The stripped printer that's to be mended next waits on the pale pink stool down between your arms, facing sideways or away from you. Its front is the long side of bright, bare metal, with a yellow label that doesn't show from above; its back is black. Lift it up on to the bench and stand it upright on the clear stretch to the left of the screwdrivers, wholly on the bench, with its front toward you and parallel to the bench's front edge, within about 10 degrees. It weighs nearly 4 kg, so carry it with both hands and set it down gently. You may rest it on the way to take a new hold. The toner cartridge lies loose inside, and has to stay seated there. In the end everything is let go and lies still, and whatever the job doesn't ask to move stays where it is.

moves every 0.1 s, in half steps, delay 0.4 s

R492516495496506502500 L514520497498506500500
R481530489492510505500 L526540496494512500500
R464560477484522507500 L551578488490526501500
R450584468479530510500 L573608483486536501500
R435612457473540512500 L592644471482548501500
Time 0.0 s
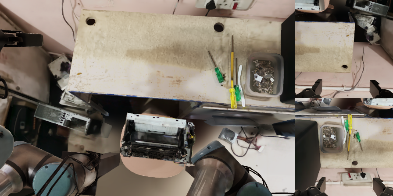C577 R594617302502587548400497508088 L416619316506589546400502509087

R424634449467546512500 L607668460480554503500
R418650444467550512500 L615686450480560503500
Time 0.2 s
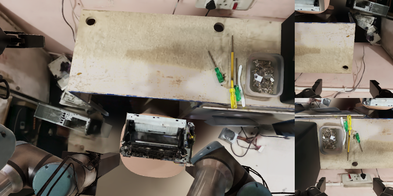C577 R593619301502588547401497510088 L417621316506589545401502511087

R413660440467554510500 L620694441480564503500
R411666436469556508500 L620698433482566503500
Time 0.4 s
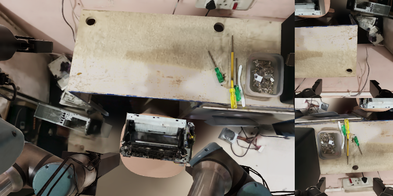C577 R590624299502590543401495516088 L421627315509590542402502518087

R409670434468556506500 L619700427484566501500
R407674430472558504500 L617702421486568501500
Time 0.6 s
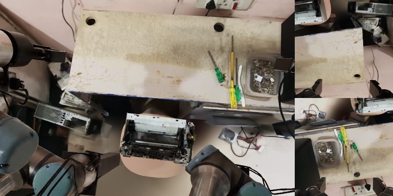C577 R586632296503593537403494525088 L427636313513592537404502528087

R405678427474558502500 L616702417488568501500
R402682421476560502500 L614700414492570499500
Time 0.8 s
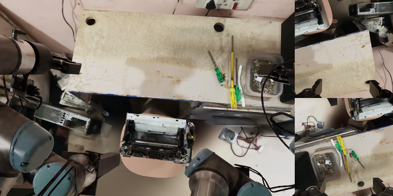C577 R581641293505595529407493536088 L434648310517593531409503541087

R400686415478562500500 L614700410494570498500
R395688407482566497500 L612694412496570496500
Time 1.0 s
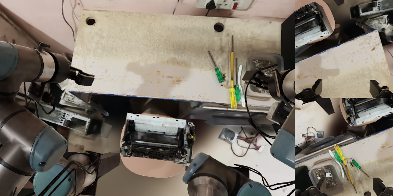C577 R575651289506597522412495547088 L442660306520595525415504553087

R393688399484568495500 L612690412498572496500
R392684391487570493500 L608680418502570494500
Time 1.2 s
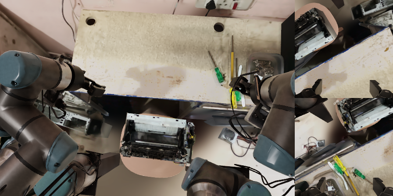C577 R569662285508598516419497558088 L449672302524595520423506564087

R392680387491570491500 L605672424503570492500
R396672385495568488500 L598658435505566490500
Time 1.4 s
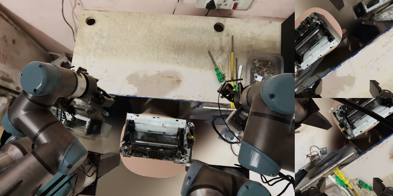C577 R563673280509599510427500568088 L456684297526595515434507575087

R399666383497568488500 L592646443507562487500
R405656384501564486500 L585634452509558487500
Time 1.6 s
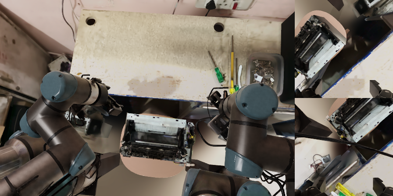C577 R555687273511599504440504580088 L465699290530595509449508585087

R410650386503562486500 L581626458509554485500
R414646388505560486500 L576622466511552485500
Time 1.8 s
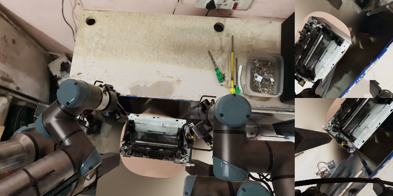C577 R550695268513599501449506586088 L470707287532595506458508591087

R416644392507558485500 L572620471511550485500
R422646395507556487500 L566620475513546485500
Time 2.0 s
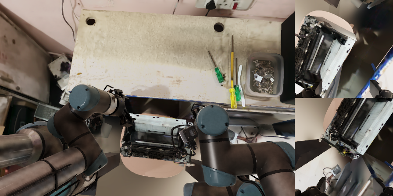C577 R543706261515599498462508592088 L476716284535594503471508595087

R427648399509552487500 L563624479513542487500
R440642414507544489500 L551620484511534487500
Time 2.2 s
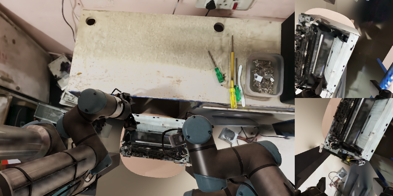C577 R538715255518598496475508596088 L481724282538593501482506598087

R451636427507536491500 L541616489509528489500
R466614448506526494500 L527602492506520494500
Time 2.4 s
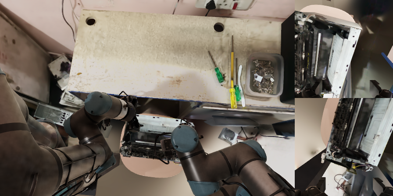C577 R532724248520598495487508599088 L485731280540591499493505600087

R477596466504516496500 L518586495504512496500
R486566479502510498500 L510560495502508498500
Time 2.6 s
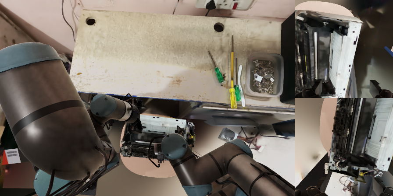C577 R528732243522597494498506600088 L489738279543590497502502600087

R493542488 L506538498
R496522494 L504522498
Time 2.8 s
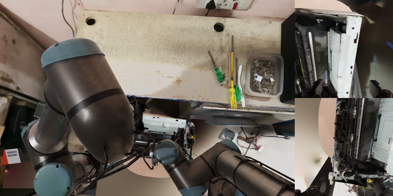C577 R524741238524597494507504600088 L492745278545589497508500600087

R498512496 L502510500
R498506498 L502506500
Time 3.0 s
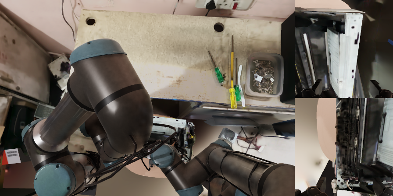C577 R523747236525597494511503599088 L493751278545589496511499599087

hold
hold
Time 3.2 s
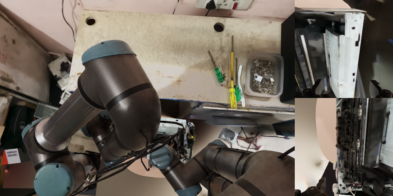C577 R523750235525597494512503599088 L493753278546589496512499599087

hold
hold
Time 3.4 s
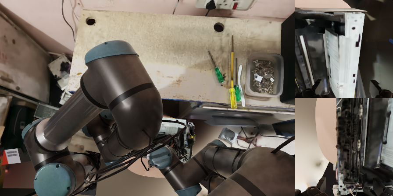C577 R522751235525597494512503599088 L493754278546589496512498599087

hold
hold
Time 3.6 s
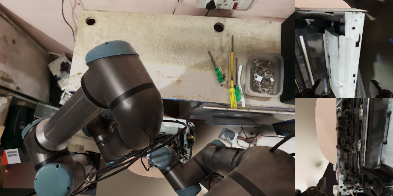C577 R522751234525597494513503599088 L494754278546589496513498599087

R502514504 L498514502
R502530506500498498500 L496530502
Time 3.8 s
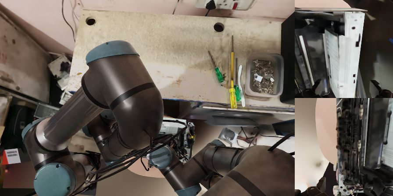C577 R522751234525597494513503599088 L494755278546589496513498599087

R502552506 L494552504
R502570506 L494570504
R502578504 L496580504
R502584504 L496584502
R502576502 L498576502
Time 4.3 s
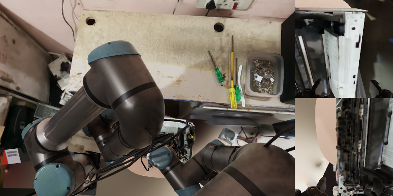C577 R522752235525597494512503599088 L494756278546589496513498599087

R502566502 L498566500
R502546500 L498546500
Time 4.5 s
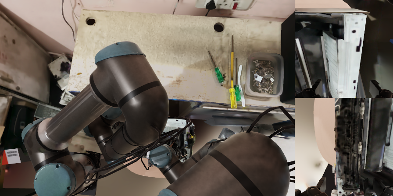C577 R522756235525597494512503599088 L493760278546589496513498599087

R502530500 L498530500
R502516500 L498516500
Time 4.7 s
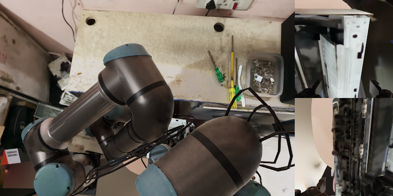C577 R522761235525597494512503599088 L493765278546589496513498599087

R502508502 L500508500
hold
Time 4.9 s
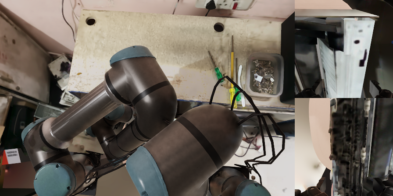C577 R522765235525597494512503599088 L493769278546589496513498599087

hold
hold
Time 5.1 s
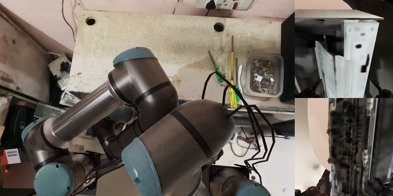C577 R522768235525597494512503599088 L493771278546589496513498599087

hold
R500500500500500498460 L500500500500498500460
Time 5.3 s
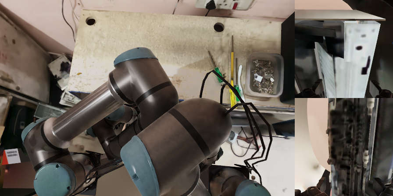C577 R522768235525597494512503599088 L493772278546589496513498599087

R500500500498500500460 L500500500500498500460
R500500498498500500460 L500500500500498500460
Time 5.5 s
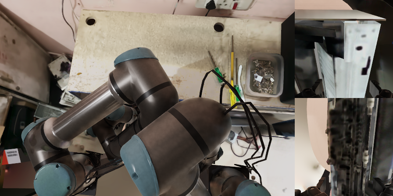C577 R523768235525597494512503599088 L493772278546589496513498599087

hold
R498498500500500500460 L498500500500500500460
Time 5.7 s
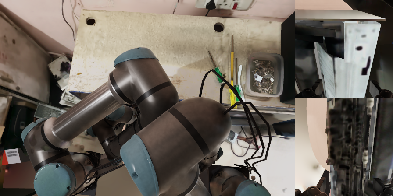C577 R523768235526596494512503599088 L493772278546589496513498599087

R498498500500500500460 L498498500500500500460
R498496500500500500460 L498498498500500500460
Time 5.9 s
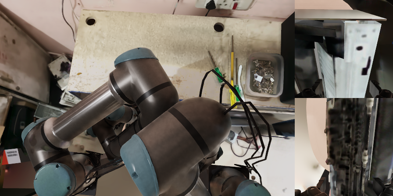C577 R523768235526596494512503599081 L493772278546589496512498599081

R498498500502500500460 L498498498500500500460
R498498500502500500460
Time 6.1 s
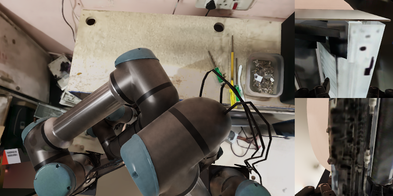C577 R523768235526596493512504599059 L493772278546589496512499599061

hold
hold
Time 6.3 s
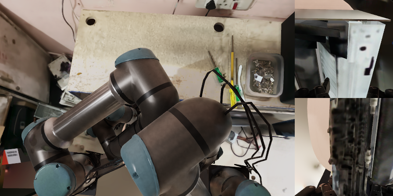C577 R523768235526596493512504599058 L493772278546589496512498599061

hold
hold
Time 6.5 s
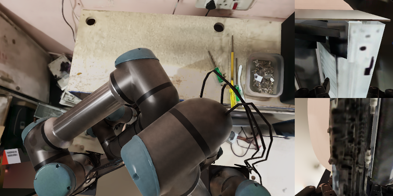C577 R523768235526596493512504599058 L493772278546589496512499599061

hold
hold
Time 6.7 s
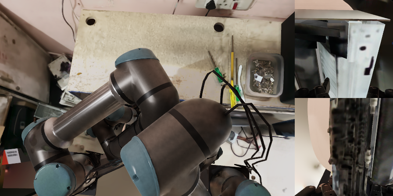C577 R522768235526596493512504599058 L493772278546589496512498599061

hold
hold
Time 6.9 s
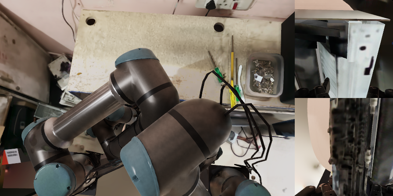C577 R523768235526596494512503599058 L493772278546589496512498599061

R500498502 L502498500
R500496502 L502496500
R500494502 L502494500
R500492500 L500492500
R500484500 L500482500
R498476500 L500474500
R498462500 L500462498
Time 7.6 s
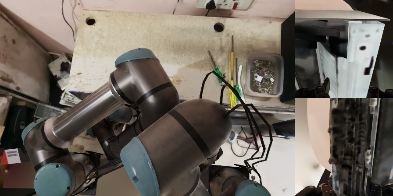C577 R523768235526596494512503599058 L493772278546589496512498599061

R498452498 L500450498
R498438498 L498436496
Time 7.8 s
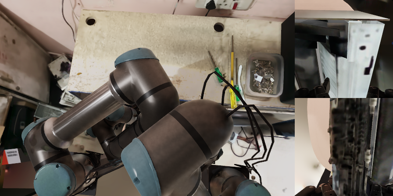C577 R523767235526596494512503599058 L493771278546589496512498599061

R496426496 L498426494
R496414494 L495412492
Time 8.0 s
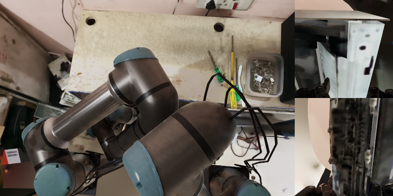C577 R523766235526596494512503599058 L493770278546589496512498599061

R493404492 L493402490
R493394490 L491394489
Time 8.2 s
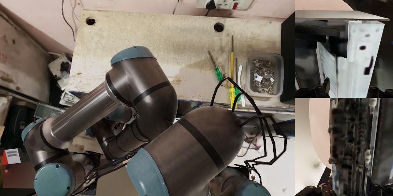C577 R523763235526596494512503599058 L493767278546589496512498599061

R491388489 L491388487
R491384489 L489384487500498500490
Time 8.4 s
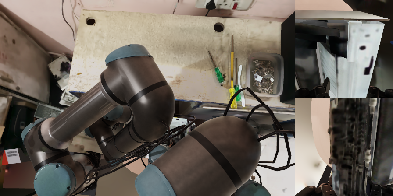C577 R523759235526596494512503599058 L493763278546589496512498599061

R491384489500498500490 L489384487
R491390489 L487390487
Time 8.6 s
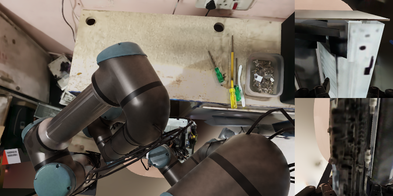C577 R522753235526596494512503599058 L492757278546589496512498599061

R491396491 L487396487
R491410491498498500490 L489410489
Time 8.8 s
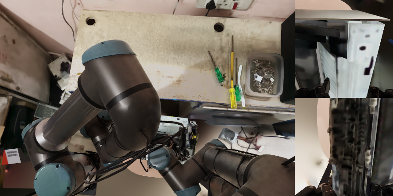C577 R522747234526596494512503599058 L492750277546589496512499599061

R491420493 L489422489500498500490
R494436494 L491438491
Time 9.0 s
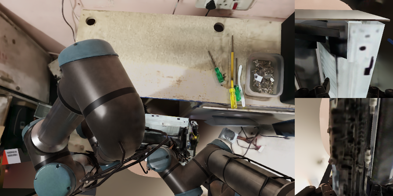C577 R521740233526596494511503599058 L491743276546589496511499599061

R494448494500498500490 L493450492
R496464496 L496466496
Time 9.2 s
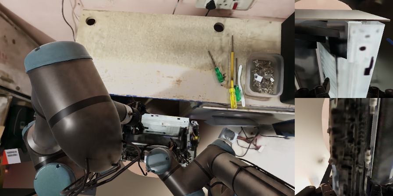C577 R521732232526596494511503599058 L490735275546589496511499599061

R496476498 L498478498
R496486500 L498488500
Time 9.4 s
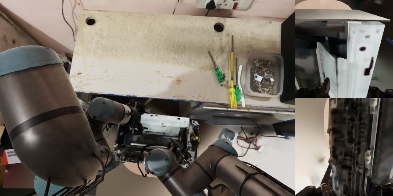C577 R521729232526596494511503599058 L490732275546589496510499599061

R496492500 L500494500
R498496500
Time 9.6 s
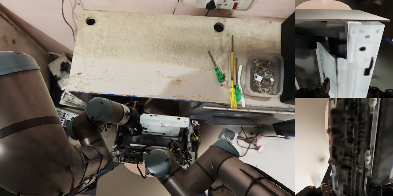C577 R521725232526596494510504599058 L489729274546589496510499599061

hold
hold
